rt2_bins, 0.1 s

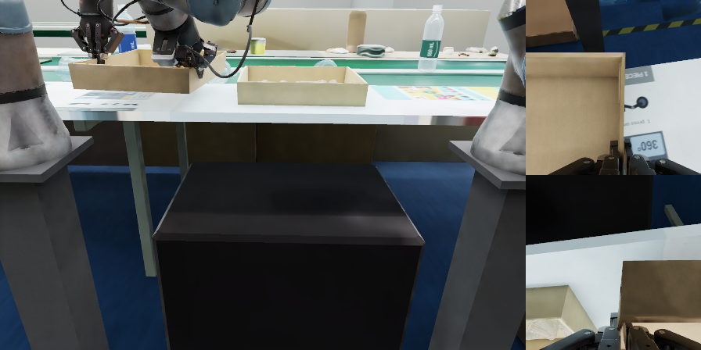R 328 163 84, 72 -12 -68, 16 99 0, 6. L 414 422 82, -25 3 -97, 16 99 -1, 7. Camera -528 1 217, 91 1 -41, 2 -100 1

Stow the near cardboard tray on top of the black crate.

0 123 124 132 128 128 128 255 123 124 132 128 128 128 255
